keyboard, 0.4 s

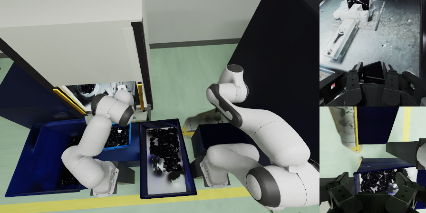R 339 832 469, 1 100 -4, 4 -4 -100, 85. L -361 1105 760, -28 72 64, 94 8 32, 37. Camera 1128, -2 87 49, 100 2 0

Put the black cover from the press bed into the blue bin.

L> a3 r2 s54 k7 q2 l4 x11
